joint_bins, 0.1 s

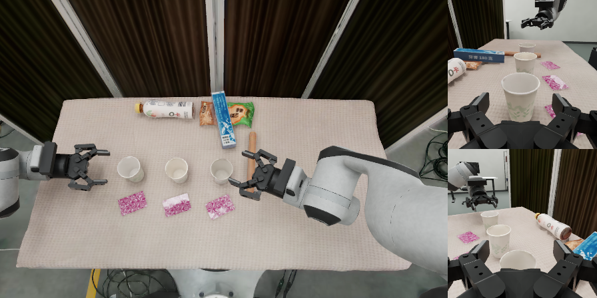R joints -32 18 34 -145 107 117 150, 482 -29 157, 38 90 -19, 92 -39 1, 85. L joints 52 40 -12 -110 -48 92 107, 473 380 99, 12 -96 -25, -99 -12 -1, 85. Camera 214 4 914, 39 1 -92, 6 -100 1

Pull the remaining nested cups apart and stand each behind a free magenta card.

127 127 128 127 127 127 129 254 128 127 128 128 128 127 127 255
